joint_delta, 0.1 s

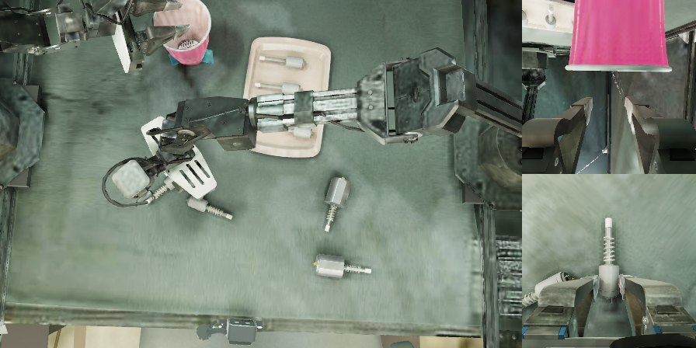R joints 2 48 -30 15 58 -46, -67 128 12, -23 24 -94, 75 66 -2, 21. L joints 33 -11 63 21 -37 -14, 172 115 155, 32 -90 -31, 94 34 0, 34. Camera -225 -29 930, 19 0 -98, 4 -100 0

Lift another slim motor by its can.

R496444531491509530488 L500500500500500500501
